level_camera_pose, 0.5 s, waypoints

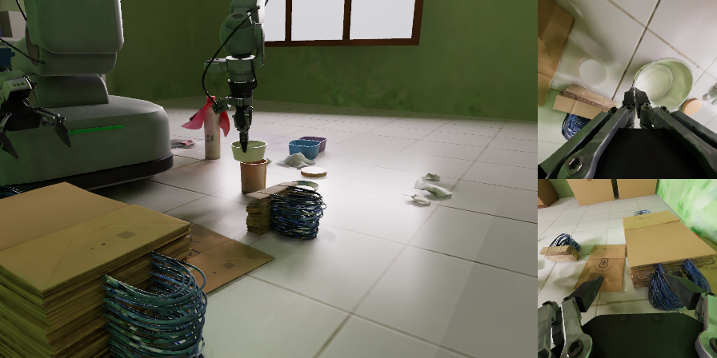R -443 186 786, 65 59 -48, -61 3 -79, 101. L -66 248 1087, 1 99 15, 11 -15 98, 3. Camera 413, 0 29 96, 100 0 0
R389546446565559452439503421101 L483562522501599515511485598003

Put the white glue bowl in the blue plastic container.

L497561567506599513544486589000
